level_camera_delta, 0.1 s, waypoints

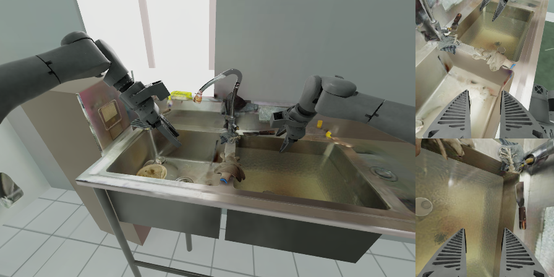R 337 404 658, 3 86 50, 4 -50 86, 79. L -118 323 555, 53 84 13, 25 0 -97, 68. Base. Camera 475, 0 50 86, 100 -1 0

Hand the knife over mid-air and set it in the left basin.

R500500500500500500500 L500501500499500500501 B517489505
